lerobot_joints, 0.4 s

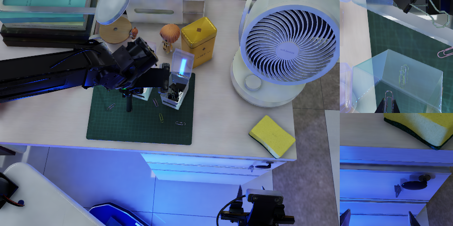R joints -2 115 23 60 -28 -15, 367 -227 -13, 74 45 -50, 51 -86 -2, 53. L joints -23 116 86 -40 -18 42, 433 179 60, 39 15 -91, -79 -46 -42, 6. Camera 219 -117 735, 26 23 -94, 57 -82 -5
{"right_j1.pos": -2.3, "right_j2.pos": 115.3, "right_j3.pos": 22.9, "right_j4.pos": 60.4, "right_j5.pos": -27.9, "right_j6.pos": -14.6, "right_grip.pos": 60, "left_j1.pos": -22.6, "left_j2.pos": 115.6, "left_j3.pos": 85.9, "left_j4.pos": -40.1, "left_j5.pos": -18.3, "left_j6.pos": 41.6, "left_grip.pos": 7}

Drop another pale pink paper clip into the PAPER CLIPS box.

{"right_j1.pos": -2.3, "right_j2.pos": 115.3, "right_j3.pos": 22.9, "right_j4.pos": 60.4, "right_j5.pos": -27.9, "right_j6.pos": -14.6, "right_grip.pos": 61, "left_j1.pos": -22.8, "left_j2.pos": 115.2, "left_j3.pos": 86.1, "left_j4.pos": -39.6, "left_j5.pos": -17.6, "left_j6.pos": 41.7, "left_grip.pos": 0}
